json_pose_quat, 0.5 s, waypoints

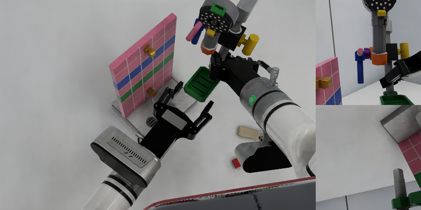R 410 -113 209, 80 14 -58, -1 98 21, 16. L 340 -45 199, 70 -69 -17, -70 -71 0, 58. Camera 100 55 831, 35 -6 -93, -16 -99 0
{"right": {"position": [0.410, -0.113, 0.209], "rotation": [0.448, 0.044, 0.888, 0.099], "gripper": 0.016}, "left": {"position": [0.340, -0.045, 0.199], "rotation": [0.245, 0.706, -0.291, 0.597], "gripper": 0.058}}

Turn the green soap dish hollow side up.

{"right": {"position": [0.409, -0.113, 0.209], "gripper": 0.000}, "left": {"position": [0.334, -0.038, 0.200], "rotation": [0.243, 0.706, -0.292, 0.597], "gripper": 0.059}}
